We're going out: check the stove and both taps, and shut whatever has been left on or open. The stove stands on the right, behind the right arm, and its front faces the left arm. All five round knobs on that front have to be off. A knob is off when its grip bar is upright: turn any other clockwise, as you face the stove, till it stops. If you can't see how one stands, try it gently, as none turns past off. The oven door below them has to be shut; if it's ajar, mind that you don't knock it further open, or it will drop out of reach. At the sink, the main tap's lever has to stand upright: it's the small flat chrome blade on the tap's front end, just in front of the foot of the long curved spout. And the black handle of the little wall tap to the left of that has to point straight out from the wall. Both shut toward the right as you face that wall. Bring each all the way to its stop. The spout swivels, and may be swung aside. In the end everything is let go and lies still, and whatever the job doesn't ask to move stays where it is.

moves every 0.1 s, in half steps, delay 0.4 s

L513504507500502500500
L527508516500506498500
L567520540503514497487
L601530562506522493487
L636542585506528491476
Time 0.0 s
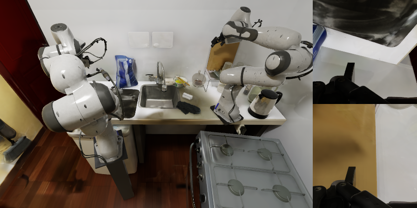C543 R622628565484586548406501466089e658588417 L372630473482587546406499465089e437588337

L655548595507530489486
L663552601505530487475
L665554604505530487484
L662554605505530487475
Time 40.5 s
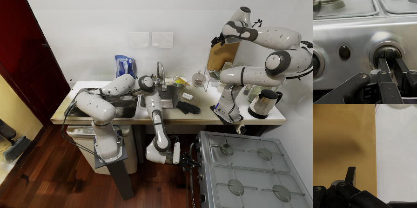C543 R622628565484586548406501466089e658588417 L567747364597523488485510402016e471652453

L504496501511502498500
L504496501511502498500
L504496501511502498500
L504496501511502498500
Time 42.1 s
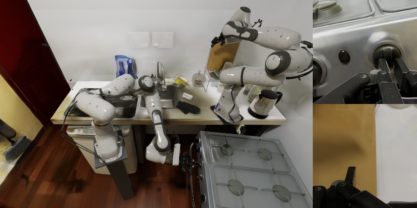C543 R622628565484586548406501466089e658588417 L566747364597523488483520404016e471652453

L450468441435488507500
L467472410403482512500
L479476388381474518500e486586491
L487480372366470520500e486608480
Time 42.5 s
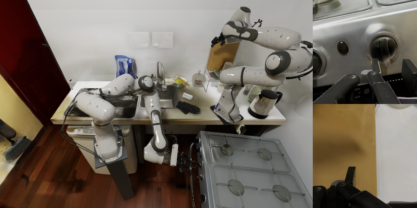C543 R622628565484586548406501466089e658588417 L561748364596524488484519403034e470652454

L492484365359470523500
L499488364359468523500
L504490366359468523500e551548421
L508490375370470521500e565522412
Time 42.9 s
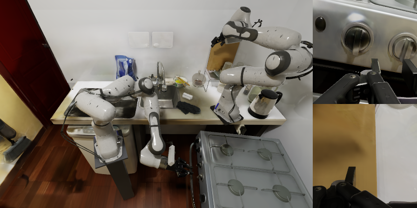C543 R622628565484586548406501466089e658588417 L556747352595526484491474404035e470657453

L511484381379474517500
L513480409405480513500
L512480439430484509500e534496450
L510482474455488506500e516498477
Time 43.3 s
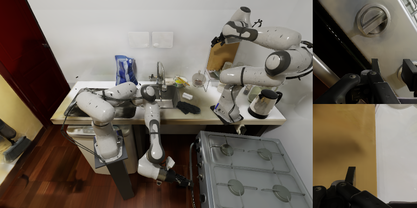C543 R622628565484586548406501466089e658588417 L553748333594526481511419443035e474667445

L510482492474492504500
L508480502485494501500
L507476506490496500500
L505476503490496500500
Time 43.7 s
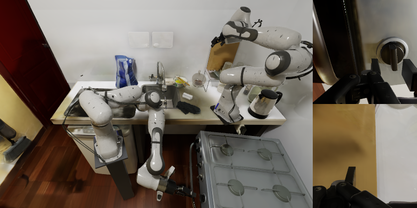C543 R622628565484586548406501466089e658588417 L554749318594524477521403485035e482668434

L505476503492496500500
L503478503494498499500
L499484504
L495490505
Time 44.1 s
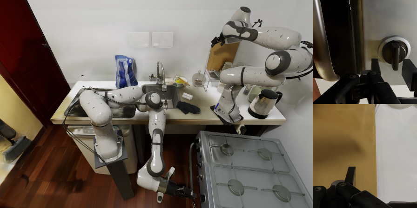C543 R622628565484586548406501466089e658588417 L554749317595524478522403491035e483668432

L495494505
L495494503
L498496501
hold
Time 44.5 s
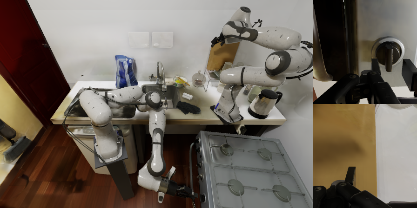C543 R622628565484586548406501466089e658588417 L555747317595523478522403494035e483667432

hold
hold
hold
L513502495
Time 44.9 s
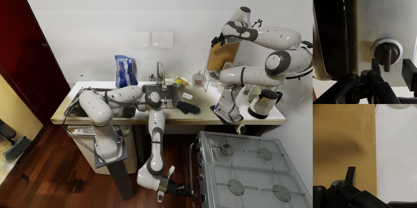C543 R622628565484586548406501466089e658588417 L555746318595523478522403495035e482667433

L527506492
L536510488e532470460
L543512483e538462449
L537514480
L533512481
L524512487500500502481e530462458
L516514491499500504481e525468465
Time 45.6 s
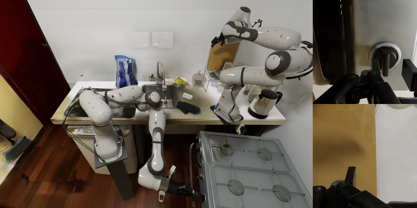C543 R622628565484586548406501466089e658588417 L557746319595522479521403494035e483666433

L510514494499500504483
L507514497499500504493
L509510498
L509510498
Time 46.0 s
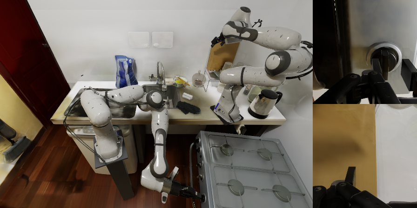C543 R622628565484586548406501466089e658588417 L560746317595521478520402494028e487662428

L509508498
L509508498
L506506499
L504504501
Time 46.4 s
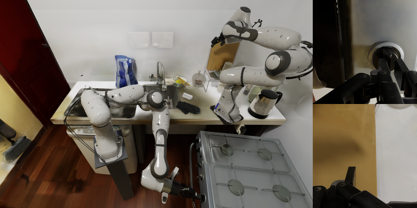C543 R622628565484586548406501466089e658588417 L561747316595522478521402494016e488660426

L504502501
L504502501
L504502501
L504502501
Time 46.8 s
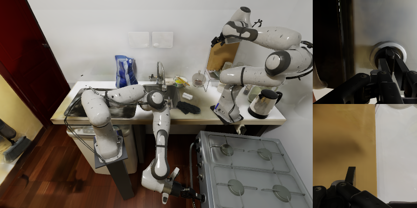C543 R622628565484586548406501466089e658588417 L561747316595523478522403494016e489659425

L504502501
L504502501
L504502501
L504502501
L504502501
L504502501502500500500e500504500
L504502501506500499500e500504500
L504502501513502497500e500504500
L504502501524504495500e500504500
L504502501535508492500e500504500
L504502501543510490500e500504500
L504502501550510489500e500504500
L504502501554512488500e500504500
L504502501561514485500e500504500
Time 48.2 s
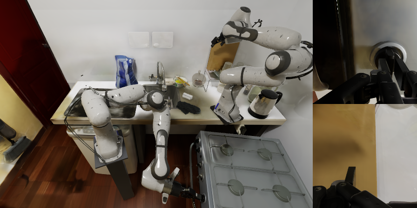C543 R622628565484586548406501466089e658588417 L561747316595523478521403489016e489659425

L504502501565514484500e500504500
L502502500570516483500e500504500
L502502500574516482500e500504500
L502502499576518483500e500504500
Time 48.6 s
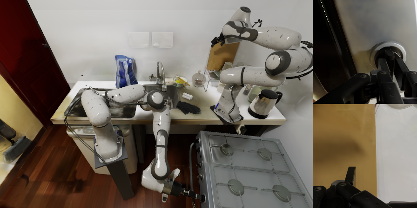C543 R622628565484586548406501466089e658588417 L561747316595523478514407467016e489659425

L502502499576518483500e500504500
L502502499578518483500e498504500
L502502499578518483500e498506500
L502504499578518483500e498506500
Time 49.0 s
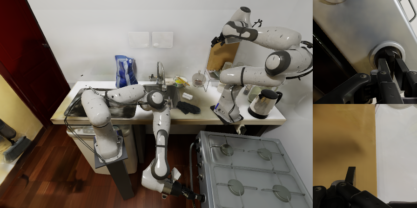C543 R622628565484586548406501466089e658588417 L561747316595522478504422438016e489659425

L500504498576518483500e498506500
L500504498572516484500e498506500
L500504498570516483500e498506500
L500504500565514484500e498506500
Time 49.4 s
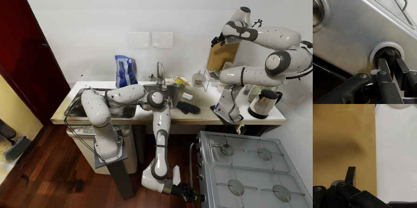C543 R622628565484586548406501466089e658588417 L561747316595522478492449414016e489659425

L500504500561514485500e498506500
L500504500556512488500e498506500
L500506500550510489500e498506500
L500506500543510491500e498508500
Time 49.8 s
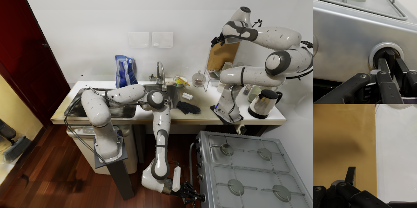C543 R622628565484586548406501466089e658588417 L561747316595522478481482403016e489659425

L500506500535508492500e498508500
L500504500528506494500e498508500
L500504500519504496500e498508500
L502504500515502497500
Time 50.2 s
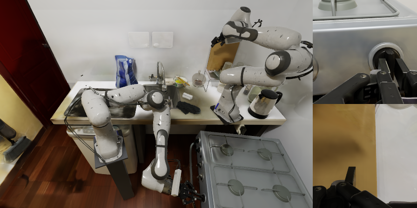C543 R622628565484586548406501466089e658588417 L561747316595522478476506403016e489658425

L502504500513502497500
L502504500513502497500
L502504500513502497500
L502504500511502498500
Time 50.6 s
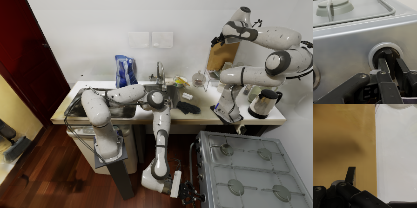C543 R622628565484586548406501466089e658588417 L561747316595522478474515405017e490658425

L502504500511502498500
L502504500511502498500
L502504500511502498500
L502504500511502498500
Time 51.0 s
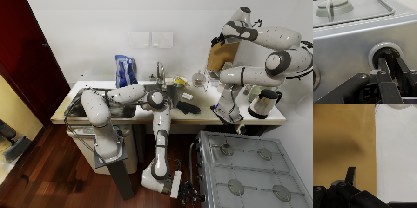C543 R622628565484586548406501466089e658588417 L561747316595522478474515405017e489658425

L502504500511502498500
L502504500511502498500
L502504500511502498500
L502504500511502498500
L487502501511502498506
L470498503511502498506
L446490510511502498518
L422484517508502500512
L412476541503502503518
L413466564501502506508
L414452605495504511516e446434619
L411440635492504515509
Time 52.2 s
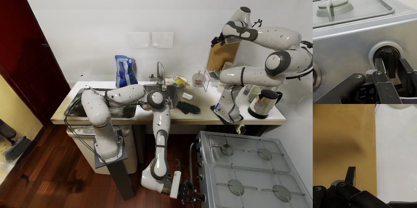C543 R622628565484586548406501466089e658588417 L560747316595522478474517405029e489658426

L403432652488506518518
L397428655483510519510
L393426652483510521520e352374651
L390424647481510520511e336368631
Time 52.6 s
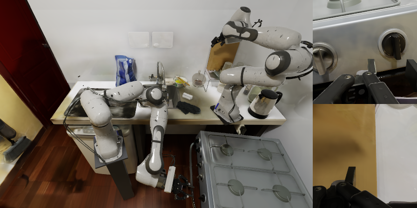C543 R622628565484586548406501466089e658588417 L551746325594527479474516405048e486654434

L392424639481510518519
L395422628482510516511
L407424602485510513514
L418430580487510511506
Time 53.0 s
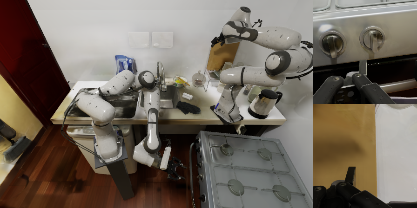C543 R622628565484586548406501466089e658588417 L542741350591536477473506404067e471639453

L434440544490510506507
L449450517493512503500
L461460491494512499500
L471466475495510497500
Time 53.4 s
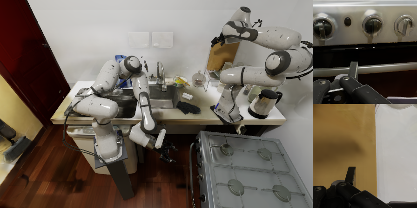C543 R622628565484586548406501466089e658588417 L532735374586543474473495404085e449623466

L476470470495510495500
L479472468495510495500
L480472471497508495500
L482472471497508495500
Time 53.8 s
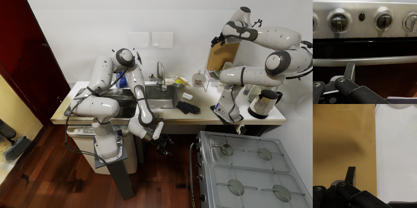C543 R622628565484586548406501466089e658588417 L527731382584546472473492404089e440613466

L485476478497506495500e478502507
L488484489e480502508
L494490499
L498496501
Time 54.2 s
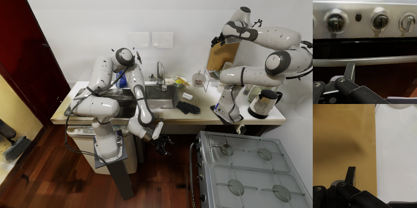C543 R622628565484586548406501466089e658588417 L526730380584546470471491405089e440612466

hold
hold
L505502497
L502502499
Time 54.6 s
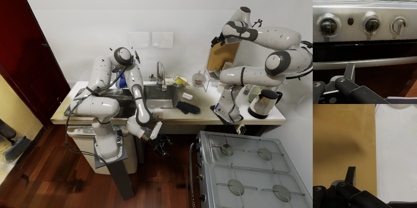C543 R622628565484586548406501466089e658588417 L524727378584544468469490405089e437611467

L502504499
L502504499
L502504499
L502504499
L502504499
L502504499
L502504499
L502504500
L502504500
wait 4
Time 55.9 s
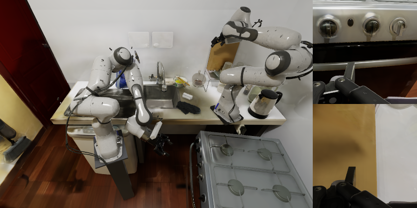C543 R622628565484586548406501466089e658588417 L524727378584544468469490406089e437611467

hold
hold
hold
hold
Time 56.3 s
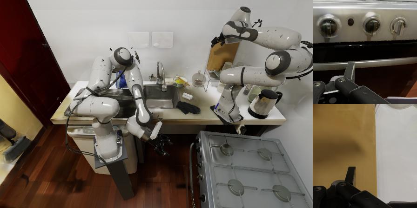C543 R622628565484586548406501466089e658588417 L524727378584544468469490406089e437612467

done
